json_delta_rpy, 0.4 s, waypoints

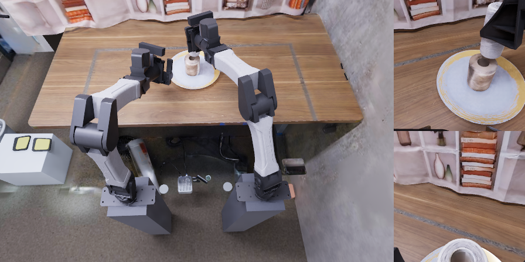R 609 -9 173, 88 38 -29, 39 -92 -1, 48. L 474 121 125, 82 -36 -45, -40 -92 1, 72. Camera -200 0 852, 48 -1 -88, -3 -100 0

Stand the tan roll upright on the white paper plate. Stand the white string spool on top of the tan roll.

{"right": {"position": {"x": 3.1, "y": 7.0, "z": -6.6}, "rotation": {"roll": 0.6, "pitch": -0.9, "yaw": -0.5}, "grip": 0.07}, "left": {"position": {"x": -12.3, "y": 9.6, "z": 5.7}, "rotation": {"roll": 0.5, "pitch": 0.9, "yaw": 0.5}, "grip": 1.00}}
